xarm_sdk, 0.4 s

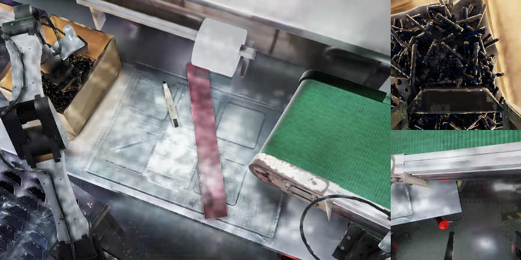R 276 -275 316, 49 0 -87, 0 -100 0, 98. L 361 546 86, 21 -11 -97, -22 -97 6, 81. Camera 15 -51 1154, 33 19 -92, 50 -86 0
right.set_servo_cartesian([276.0, -274.9, 316.0, -179.7, -29.2, -0.4])
right.set_gripper_position(850)
left.set_servo_cartesian([360.7, 546.0, 86.1, 176.3, -13.1, -11.7])
left.set_gripper_position(700)

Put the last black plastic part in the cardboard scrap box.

right.set_servo_cartesian([276.0, -274.8, 316.0, -179.7, -29.1, -0.4])
left.set_servo_cartesian([363.6, 552.5, 91.7, 180.0, -14.4, -13.1])
left.set_gripper_position(652)
